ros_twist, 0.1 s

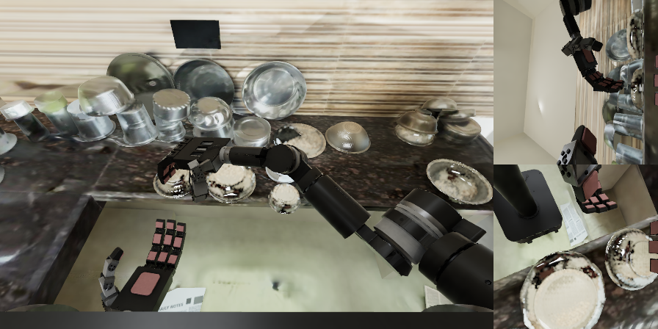R 524 164 98, -55 71 -45, 79 25 -56, 110, tips -34 85 168, 48 203 221, 45 230 197, 43 249 165. L 376 318 49, 72 68 13, -69 72 1, 117, tips -33 -91 164, 57 -218 211, 52 -243 185, 48 -261 153. Base. Camera 110 1 685, 66 1 -75, 0 -100 -1

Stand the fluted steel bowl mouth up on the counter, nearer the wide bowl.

right_twist: {linear: {x: 0.017, y: -0.022, z: -0.006}, angular: {x: -0.21, y: -0.12, z: 0.13}}
right_gripper: {position: 0.110}
right_thumb: {thumb_x: 0.000, thumb_y: 0.000, thumb_z: 0.000}
right_index: {index_x: 0.000, index_y: 0.000, index_z: 0.000}
right_middle: {middle_x: 0.000, middle_y: 0.000, middle_z: 0.000}
right_ring: {ring_x: 0.000, ring_y: 0.000, ring_z: 0.000}
left_twist: {linear: {x: 0.000, y: 0.000, z: 0.000}, angular: {x: 0.00, y: 0.00, z: 0.00}}
left_gripper: {position: 0.117}
left_thumb: {thumb_x: 0.000, thumb_y: 0.000, thumb_z: 0.000}
left_index: {index_x: 0.000, index_y: 0.000, index_z: 0.000}
left_middle: {middle_x: 0.000, middle_y: 0.000, middle_z: 0.000}
left_ring: {ring_x: 0.000, ring_y: 0.000, ring_z: 0.000}
cmd_vel: {linear: {x: 0.000, y: 0.000}, angular: {z: 0.00}}
